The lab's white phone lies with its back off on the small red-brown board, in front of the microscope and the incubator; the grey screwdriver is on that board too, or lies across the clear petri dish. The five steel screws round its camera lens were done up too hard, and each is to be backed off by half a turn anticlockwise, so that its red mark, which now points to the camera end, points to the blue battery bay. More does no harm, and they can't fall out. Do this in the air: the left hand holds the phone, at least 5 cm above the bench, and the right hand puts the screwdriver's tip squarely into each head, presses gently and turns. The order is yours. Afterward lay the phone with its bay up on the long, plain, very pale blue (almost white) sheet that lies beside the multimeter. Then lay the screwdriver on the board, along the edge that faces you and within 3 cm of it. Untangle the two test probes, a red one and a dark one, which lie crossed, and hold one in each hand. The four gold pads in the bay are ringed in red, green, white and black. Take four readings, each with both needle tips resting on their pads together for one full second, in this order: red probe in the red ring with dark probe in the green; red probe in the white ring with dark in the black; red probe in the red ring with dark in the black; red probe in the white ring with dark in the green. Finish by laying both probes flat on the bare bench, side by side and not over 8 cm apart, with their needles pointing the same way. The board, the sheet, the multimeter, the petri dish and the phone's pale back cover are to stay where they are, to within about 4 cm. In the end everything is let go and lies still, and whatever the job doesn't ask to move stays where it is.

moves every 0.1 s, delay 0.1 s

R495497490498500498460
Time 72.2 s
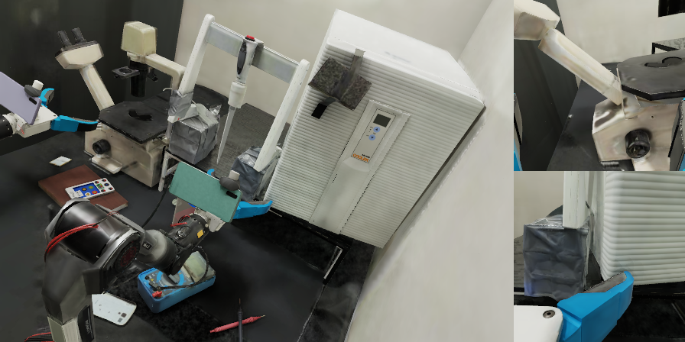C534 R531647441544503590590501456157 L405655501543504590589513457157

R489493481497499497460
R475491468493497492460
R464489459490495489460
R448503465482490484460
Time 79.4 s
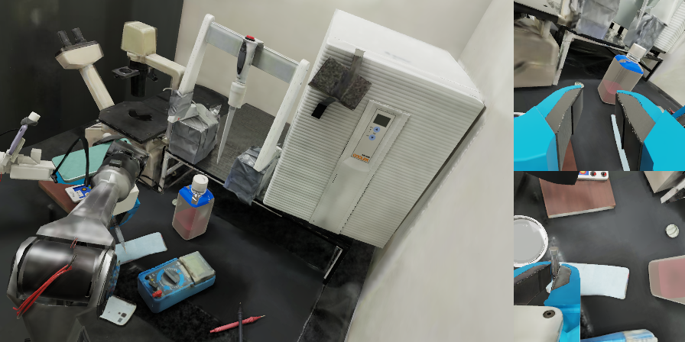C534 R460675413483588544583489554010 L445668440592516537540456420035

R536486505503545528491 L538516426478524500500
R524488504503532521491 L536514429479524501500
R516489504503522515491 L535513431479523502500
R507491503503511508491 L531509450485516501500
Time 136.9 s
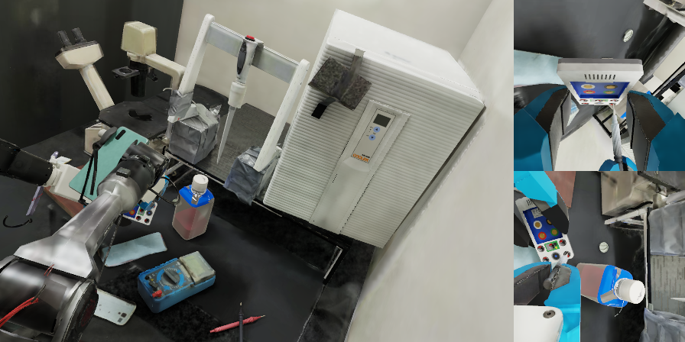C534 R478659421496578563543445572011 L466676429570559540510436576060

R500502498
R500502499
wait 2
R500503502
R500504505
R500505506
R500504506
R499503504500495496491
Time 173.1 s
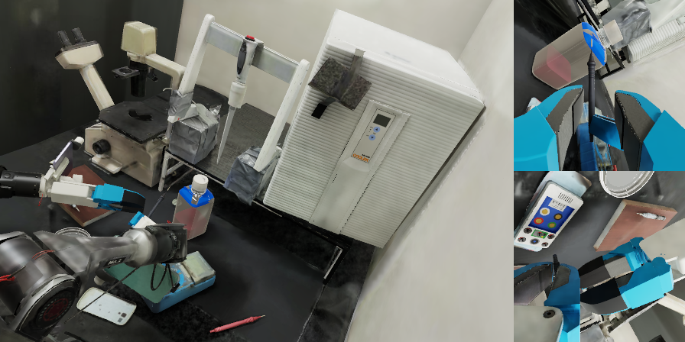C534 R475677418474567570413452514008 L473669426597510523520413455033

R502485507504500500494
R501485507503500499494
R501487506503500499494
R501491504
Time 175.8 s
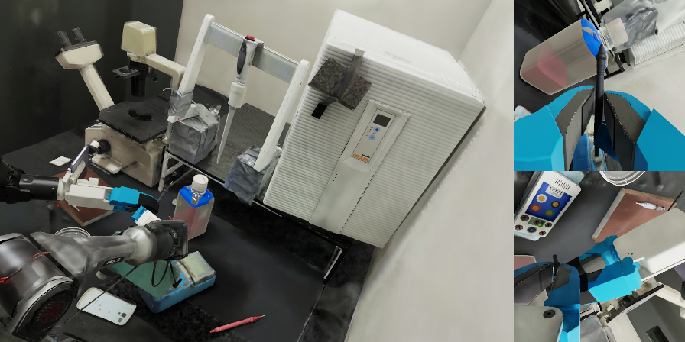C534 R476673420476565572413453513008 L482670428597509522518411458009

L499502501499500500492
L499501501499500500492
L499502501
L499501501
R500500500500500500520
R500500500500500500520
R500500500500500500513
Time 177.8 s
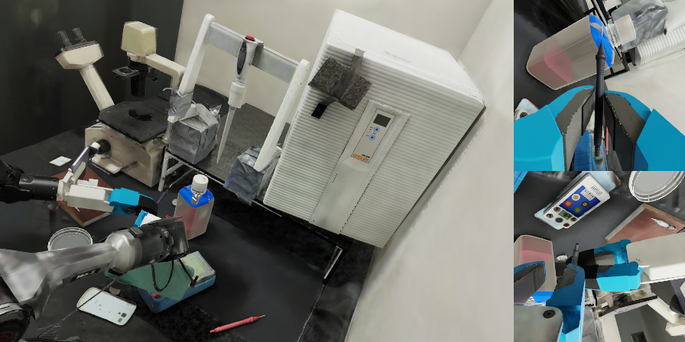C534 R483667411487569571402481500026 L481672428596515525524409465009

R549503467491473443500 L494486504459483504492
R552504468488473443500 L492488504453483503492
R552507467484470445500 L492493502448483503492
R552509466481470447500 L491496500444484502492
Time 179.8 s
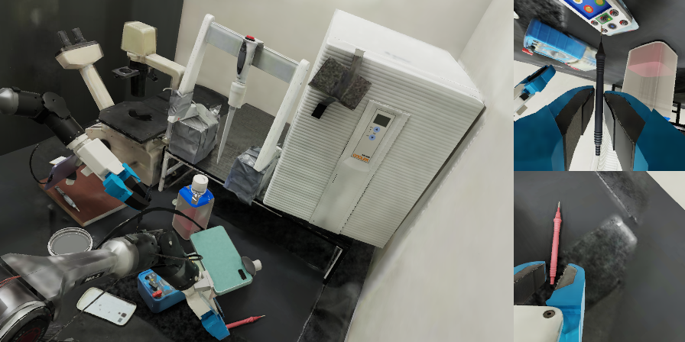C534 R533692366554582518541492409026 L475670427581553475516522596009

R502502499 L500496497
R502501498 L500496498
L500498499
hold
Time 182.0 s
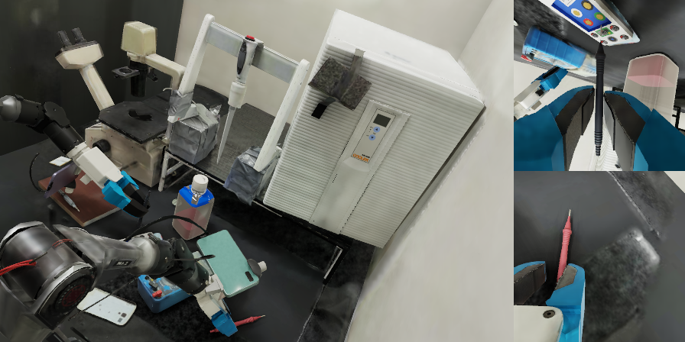C534 R539700375554581522546494411026 L475676427581552474516524596009

R497507494499502502474
R498507494498502502474
R498506492498502501489
R499505491498502501494
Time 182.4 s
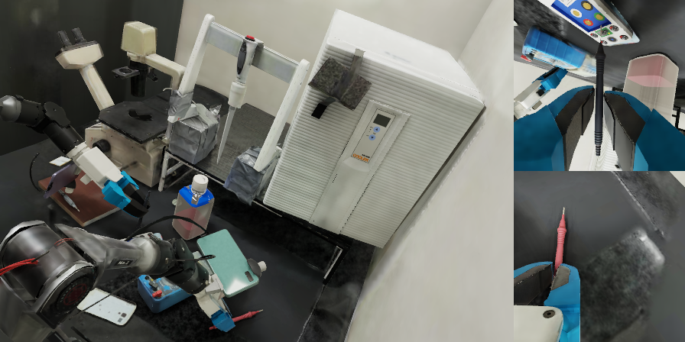C534 R539701376554581524546495411008 L475676427581552474516524596009

R499505492498502501494
R499505492498501501494
R499504492
R499504493
R499498493499501500494
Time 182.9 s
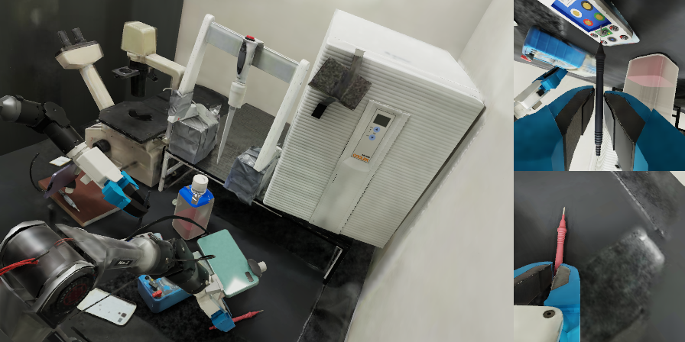C534 R539701376554581524546496411008 L475676427581552474516524596009

R499492493500501499494
R499481493504501496494
R500469495508501493494
R501457504514501492494
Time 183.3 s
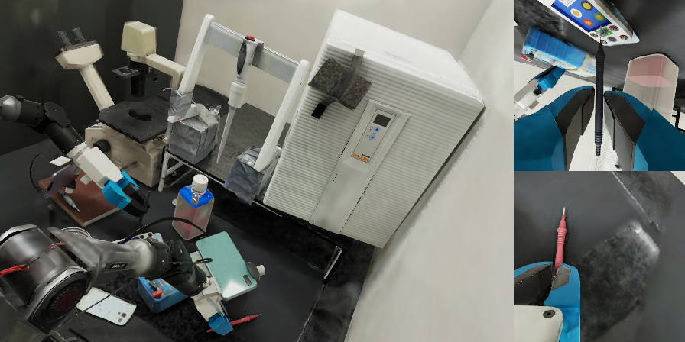C534 R537700372554581522544496410008 L475676427581552474516524596009

R501446516520502492494
R489435532534509499494
R478429540546516506494
R468428546552521516494
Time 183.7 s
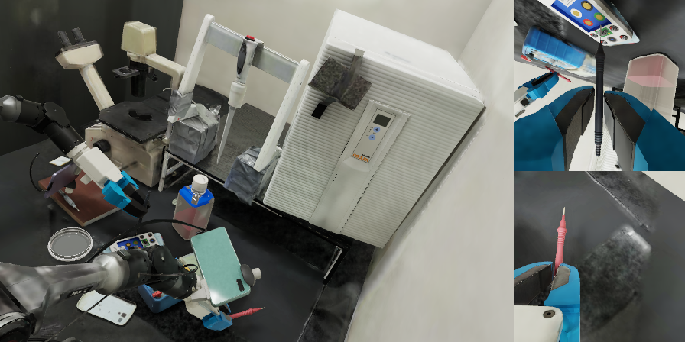C534 R534689373558574533535514407008 L475676427581552474516524596009

R463428548554522523494
R460430549552521529494
R459428551551521533494
R457431551547520538494
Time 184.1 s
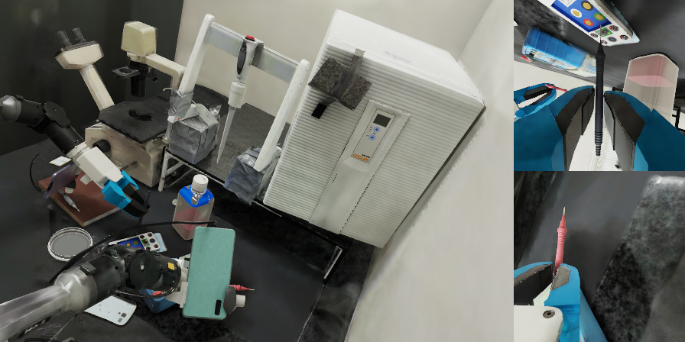C534 R522676384551568553497563423008 L475676427581552474516524596009

R456435550545520542494
R454442549540519546494
R455447547536520549494
R455455545530519551494
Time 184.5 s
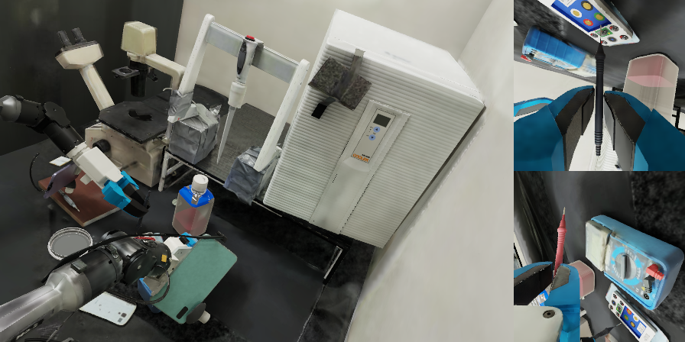C534 R506666397534564569445573459007 L475676427581552474516524596009

R456461544526519553494
R456471541520519554494
R457476540515519555494
R464482535511517548494
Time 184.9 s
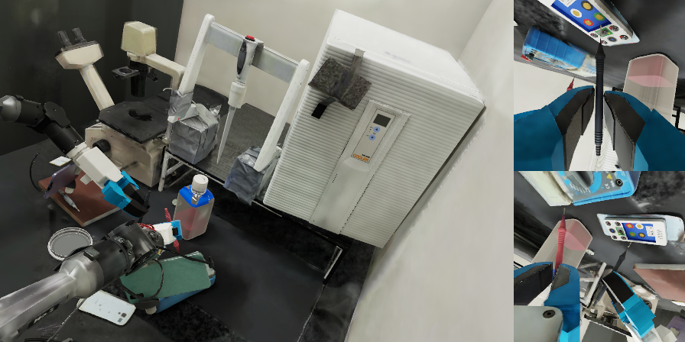C534 R488665410507565576402520492007 L475676427581552474516524596009

R471487531508514540494
R483491524507510525494
R492497518506506514494
R501498513506504504494
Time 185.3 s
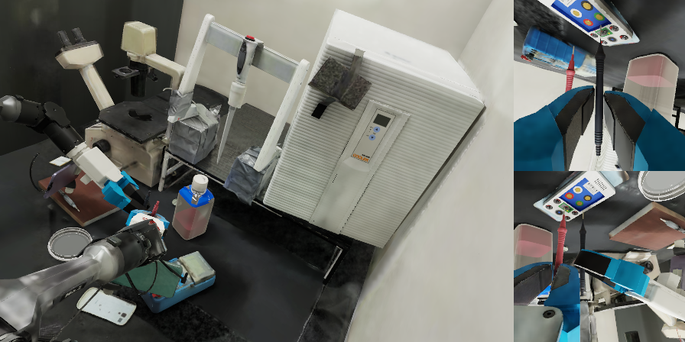C534 R478669415492564576402482504007 L475676427581552474516524596009

R508495512507503498494
R512489511507502495494
R512486511507501494494
R511482511507501494494
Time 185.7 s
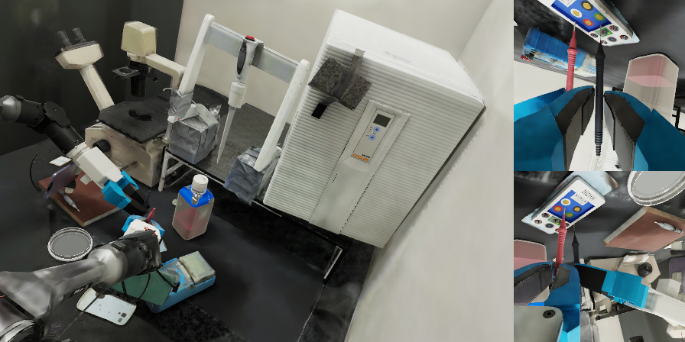C534 R476674416489564576403476506007 L475676427581552474516524596009

R511480510507501494494
R512479510506502495494
R512479510506502495494
R512479510506502495494
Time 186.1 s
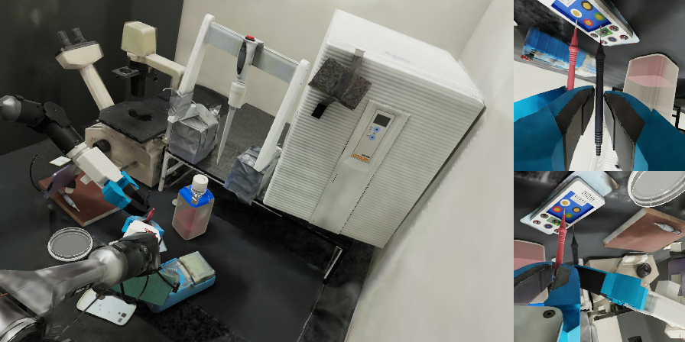C534 R476675416489563577403477505007 L475676427581552474516524596009

R511479510506502495494
R510480509506501495494
R507482507505501496494
R503487505503500498494
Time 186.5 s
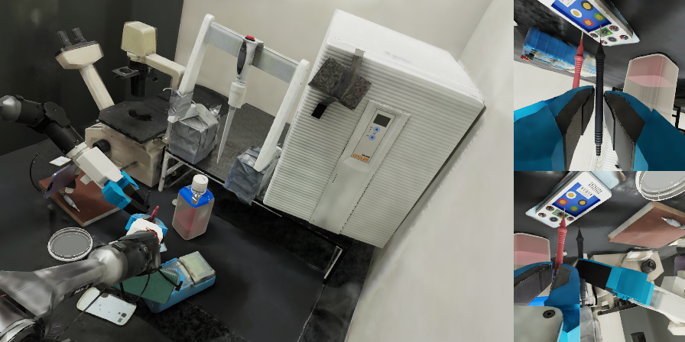C534 R479671418493561579402480506007 L475676427581552474516524596009

R501493503
R500498500
hold
R498501499
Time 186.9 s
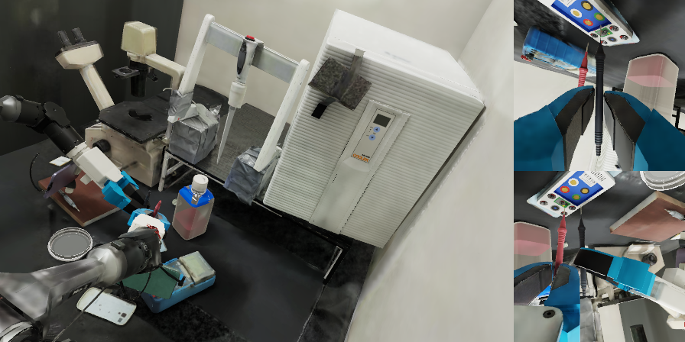C534 R480669419494559580402481506007 L475676427581552474516524596009

R498502499
R498502499
R498502499
R498501499
R499501499
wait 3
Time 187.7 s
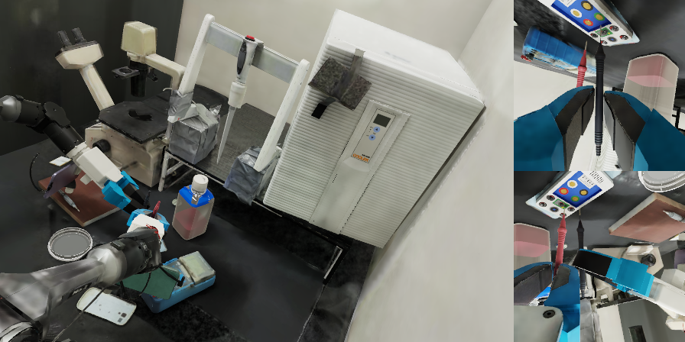C534 R479670419493560580402481506007 L475676427581552474516524596009

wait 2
R500501498 L501501498
R500503496 L502502497
R500505495 L503503495
R500509495 L504503494
R499513495 L504505495
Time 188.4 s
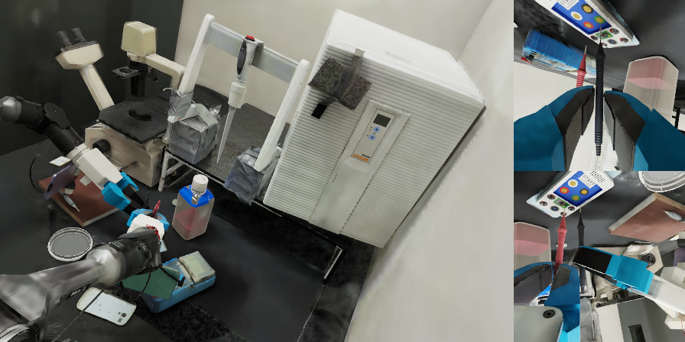C534 R479669418493559580402481505007 L475677426581552474515524596009

R500514497 L503506496
R502514498 L502507498
R505515499 L502508498
R506516499 L501507498
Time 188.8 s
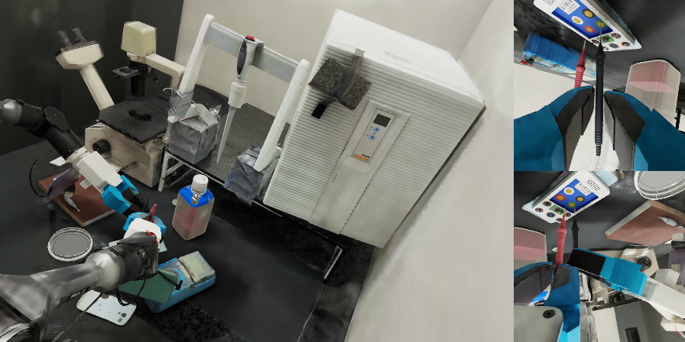C534 R477672418491559580402481503007 L475679426581552474515524596009

R506516498 L501506498
R505515497 L501505498
R504514496 L500505498
R504511497 L500504499
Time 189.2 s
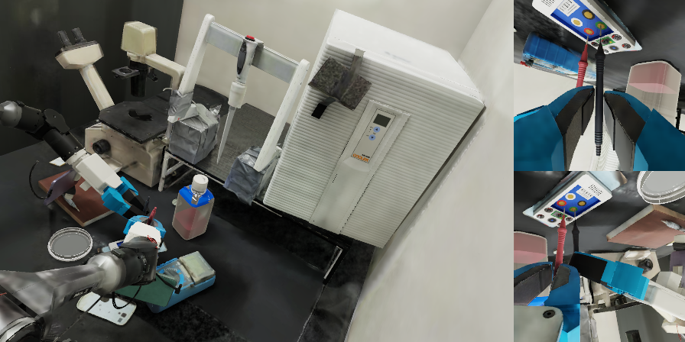C534 R478674418492559581402481504007 L475680425582551474516524596009

R504510497 L500505499
R504509497 L500505499
R504508497 L500504499
R504509497 L500504499
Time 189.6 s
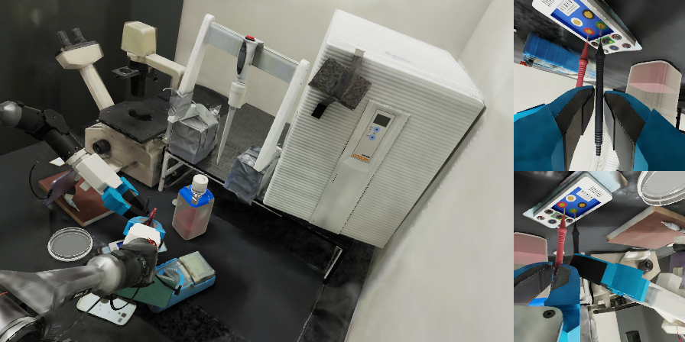C534 R478675417492558581402481504007 L475680425582551474516524596009

R504508497 L500504499
R503507498 L500504499
R502504499 L500504499
R502504499 L500503499
